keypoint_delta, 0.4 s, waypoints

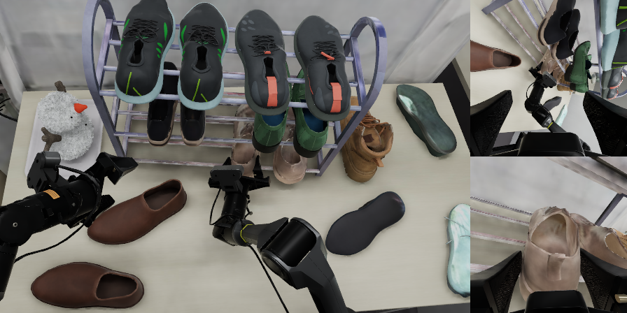R 105 966 457, 20 25 95, 93 -36 -10, 76. L -162 699 279, 54 62 57, 48 -78 40, 100. Camera 1046, 8 90 44, 100 -9 0

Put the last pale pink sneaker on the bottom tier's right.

R507502501517489495457526506 L500500500500499500500500500
